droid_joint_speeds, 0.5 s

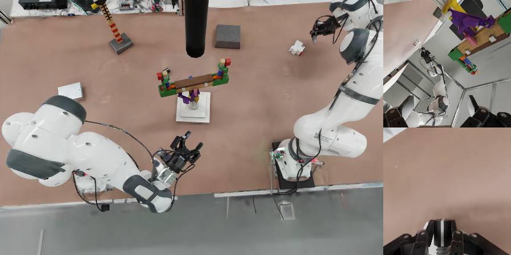R joints -26 41 0 -90 31 135 -32, 692 -772 99, 26 28 -92, -19 -92 -33, 28. L joints -83 17 -30 -147 115 83 65, 51 -20 262, 73 -67 11, 42 58 70, 84. Camera -177 11 1164, 29 -1 -96, -6 -100 0

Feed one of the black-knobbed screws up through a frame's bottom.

[0.02, -0.34, 0.09, -0.46, 0.23, -0.28, 0.33, 1.00, 0.00, 0.00, 0.00, 0.00, 0.00, 0.00, 0.00, 0.00]
